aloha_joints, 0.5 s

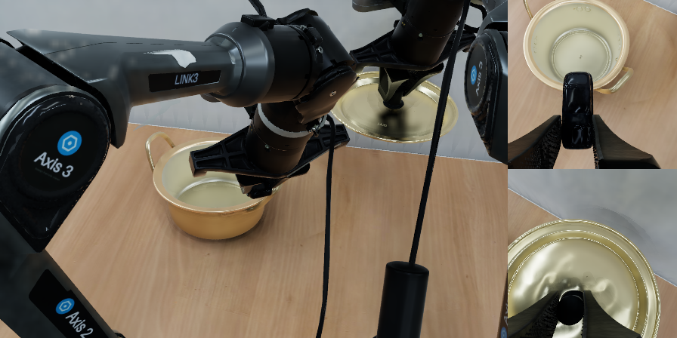R joints 6 112 -102 9 65 -24, 458 -50 173, 33 20 -92, 51 -86 0, 22. L joints -36 77 -52 29 62 -77, 268 93 150, 39 25 -88, 51 -86 -2, 28. Camera -269 -5 590, 77 15 -62, 19 -98 0
[-0.621, 1.345, -0.908, 0.508, 1.090, -1.337, 0.28, 0.103, 1.953, -1.787, 0.159, 1.140, -0.413, 0.22]

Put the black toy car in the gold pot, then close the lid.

[-0.410, 1.559, -1.108, 0.482, 1.100, -1.376, 0.00, 0.103, 1.953, -1.787, 0.159, 1.140, -0.413, 0.00]
